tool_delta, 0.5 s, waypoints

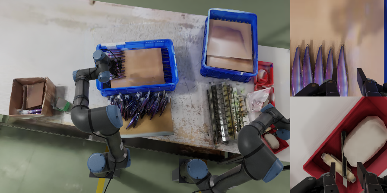R 907 1537 364, -1 100 0, -37 0 -93, 35. L -202 1476 783, 29 95 8, 14 4 -99, 33. Camera 1629, 0 93 38, 100 0 0

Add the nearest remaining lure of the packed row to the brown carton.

R500500500500500500499 L523506572500500500506
